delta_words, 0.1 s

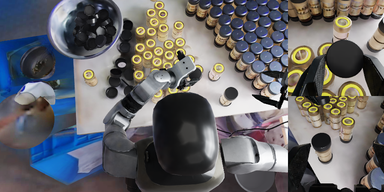R 364 790 277, -79 43 43, 48 1 88, 82. L 164 829 331, 79 52 34, 42 -4 -91, 42. Camera 949, -1 96 29, 100 1 0

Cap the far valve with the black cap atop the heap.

R right 1 up 1 away 1 tipaway 0 open 1 L right 20 down 5 away 5 tipaway 1 ccw 1 tipleft 1 close 11
